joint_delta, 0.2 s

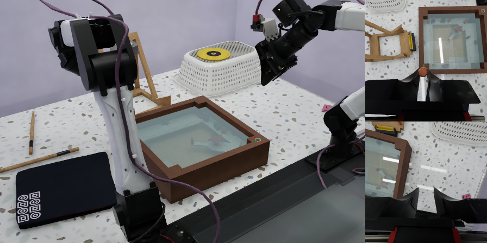R joints 17 51 49 -46 3 4, 230 -242 166, 65 14 -75, 21 -98 -1, 43. L joints -8 114 100 -70 51 83, 380 143 147, -4 -78 -62, -100 5 0, 20. Camera -515 570 654, 71 -49 -51, -57 -82 0

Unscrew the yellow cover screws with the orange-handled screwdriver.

R500500500500500500501 L502495469529502503480
